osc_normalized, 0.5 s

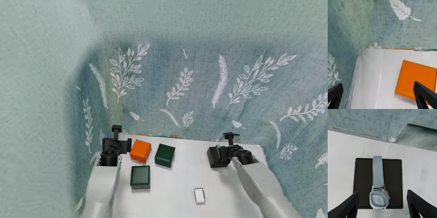R 572 -275 159, 59 0 -81, 9 -99 7, 60. L 594 291 237, 77 8 -63, 0 -99 -12, 89. Base. Camera 158 62 977, 66 0 -75, 0 -100 0

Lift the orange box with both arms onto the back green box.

[-0.006, 0.015, 0.060, 0.009, -0.003, 0.004, -0.34, 0.000, 0.000, 0.000, 0.000, 0.000, 0.000, -0.98, 0.000, 0.000, 0.000]
